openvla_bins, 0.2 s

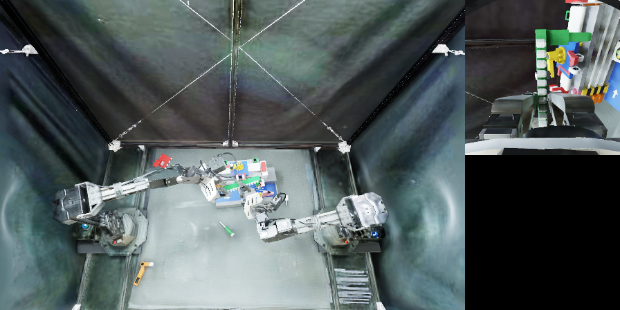R 34 118 1016, -33 -67 67, 5 69 72, 11. L -25 130 1007, 71 28 64, -33 -67 67, 42. Camera 1219, 3 -43 -90

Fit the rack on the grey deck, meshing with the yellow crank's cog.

128 128 128 128 128 128 0 129 127 128 128 128 128 149
